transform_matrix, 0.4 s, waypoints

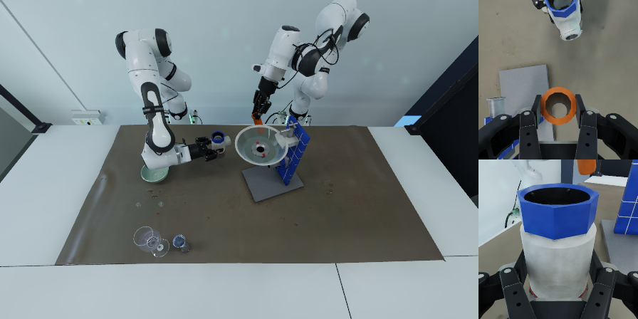R 422 -109 142, -45 87 -20, 89 46 0, 66. L 367 67 291, 28 -29 -91, -95 -21 -22, 44. Camera 1044 -33 878, -59 3 -81, 2 100 2
right matrix: -0.091 0.888 -0.451 0.422 0.177 0.460 0.870 -0.109 0.980 -0.001 -0.199 0.142; gripper: 0.066
left matrix: 0.130 -0.951 0.280 0.367 -0.932 -0.214 -0.294 0.067 0.339 -0.222 -0.914 0.291; gripper: 0.044

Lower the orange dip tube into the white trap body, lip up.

right matrix: -0.094 0.887 -0.452 0.421 0.177 0.462 0.869 -0.109 0.980 0.002 -0.200 0.141; gripper: 0.026
left matrix: 0.193 -0.952 0.237 0.394 -0.856 -0.282 -0.434 -0.022 0.480 -0.119 -0.869 0.321; gripper: 0.004
